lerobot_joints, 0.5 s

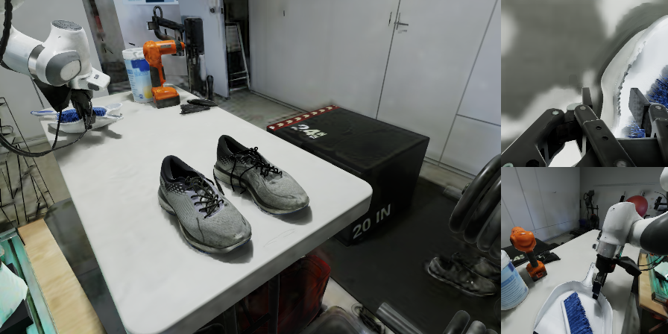R joints 15 19 35 -129 16 161 31, 375 486 38, -2 39 -92, -2 92 39, 42. Camera 145 -606 436, 57 63 -53, 73 -68 -3
{"j1.pos": 15.1, "j2.pos": 18.8, "j3.pos": 34.6, "j4.pos": -128.7, "j5.pos": 15.6, "j6.pos": 160.6, "j7.pos": 30.6, "grip.pos": 47}

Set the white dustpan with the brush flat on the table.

{"j1.pos": 16.6, "j2.pos": 18.8, "j3.pos": 33.4, "j4.pos": -128.9, "j5.pos": 13.7, "j6.pos": 161.7, "j7.pos": 33.1, "grip.pos": 47}
